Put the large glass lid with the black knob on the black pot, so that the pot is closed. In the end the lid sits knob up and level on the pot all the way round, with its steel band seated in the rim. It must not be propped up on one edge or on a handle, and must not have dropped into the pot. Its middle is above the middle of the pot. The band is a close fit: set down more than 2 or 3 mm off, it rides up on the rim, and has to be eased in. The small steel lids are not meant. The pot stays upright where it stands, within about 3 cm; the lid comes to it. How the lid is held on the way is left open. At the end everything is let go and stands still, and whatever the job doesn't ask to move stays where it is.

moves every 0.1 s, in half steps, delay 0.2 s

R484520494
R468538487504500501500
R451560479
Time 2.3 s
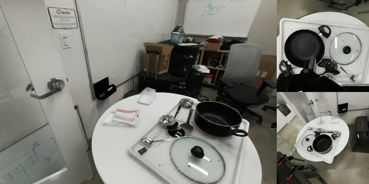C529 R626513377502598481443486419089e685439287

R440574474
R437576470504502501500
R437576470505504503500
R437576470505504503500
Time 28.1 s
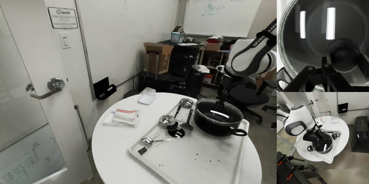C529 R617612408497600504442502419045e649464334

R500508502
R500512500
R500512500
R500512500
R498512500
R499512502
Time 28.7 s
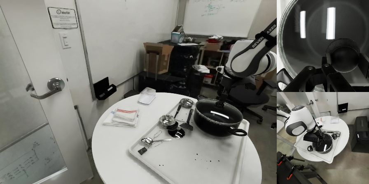C529 R617614408498600503442502419045e649464335

R499512502
R499514502
R498514500
R498512500
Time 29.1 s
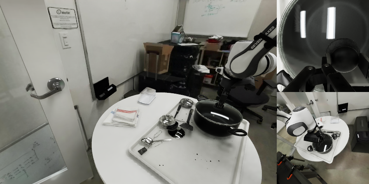C529 R617615408498600503442501419045e648465336

R498510500
R498510500
R498510500
R498510500
R498510500
R498510500
R500510500
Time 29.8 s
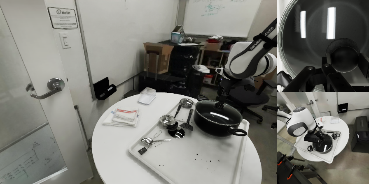C529 R617615409498600503442501419045e648465336

R500508500
R500508500
R500508500
R500508500
R500508500
R500508498502498500522
R500508498502498500522
R500508498502500500522
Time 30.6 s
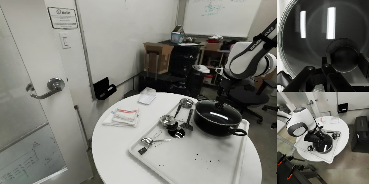C529 R617615409498600504442502419045e648466336

R503508495500500498514
R504502493
R502498493
R502496493
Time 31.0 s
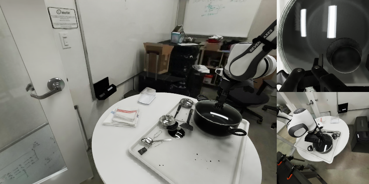C529 R617617409497600505442503418066e648466337

R502496493
R502496493
R502496493
R502496493
R502496493
R502474493498500499522
R502452493498500499522
R502414493498500499519
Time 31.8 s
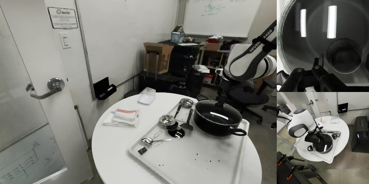C529 R617617409497600505442503418069e648466336

R504382493498500499509
R507362488
R512354483
R517372477
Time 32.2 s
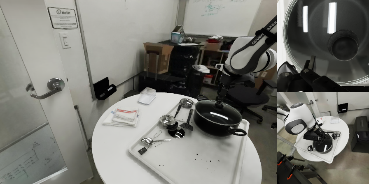C529 R615605412496600505442502418089e650461332

R520394472497502495500
R520434472497502495500
R520466474497502495500
R519488477499502494500
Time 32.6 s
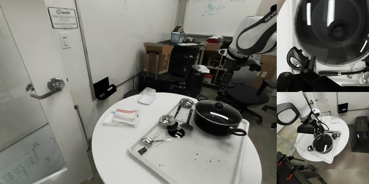C529 R614589411495600505443501418089e655454324

R518496481498502492500
R516496483498502492500
R515492486499502494500
R516492488499502494500
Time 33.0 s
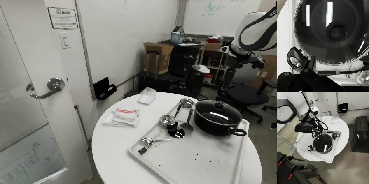C529 R615588410495600504443501418089e656452323

R516492488
R516492488
R516492488
R516492488
R514492488
R508492490
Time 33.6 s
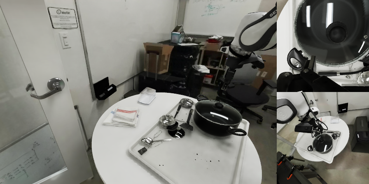C529 R616588410497600504442502418088e656452322

R504494493
R503496495
R503498495
R503498495
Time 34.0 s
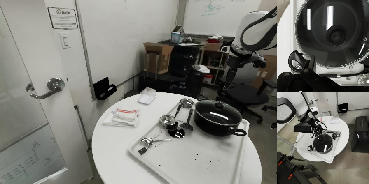C529 R617587409498600504442502418088e656451322

R501498498
hold
hold
hold
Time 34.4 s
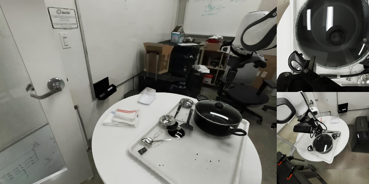C529 R617587409498600504442502419088e656451322

hold
hold
hold
hold
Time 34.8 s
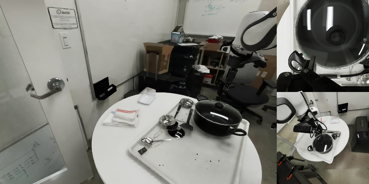C529 R617587409498600504442502419088e656451321

hold
hold
hold
hold
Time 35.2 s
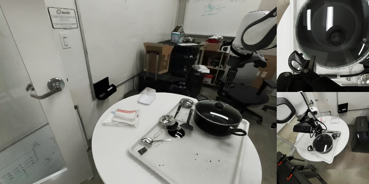C529 R617587409498600504442502419088e657451321

hold
hold
hold
hold
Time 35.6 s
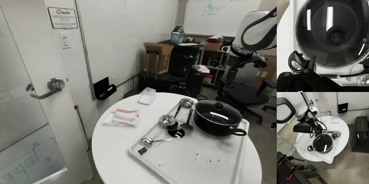C529 R617587409498600504442502419088e657451321

done
